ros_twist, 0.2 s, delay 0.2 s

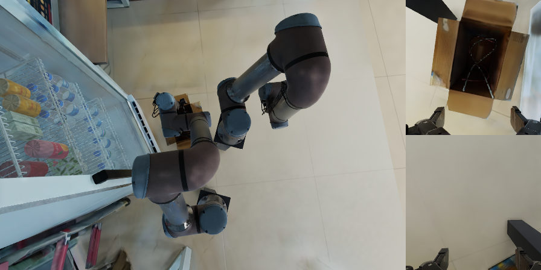R -169 -452 549, 16 0 -99, 2 100 0, 87. L 337 -263 610, 4 -18 -98, 74 66 -9, 87. Camera 97 23 1778, 4 -15 -99, -97 -26 0

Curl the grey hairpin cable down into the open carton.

finished: true
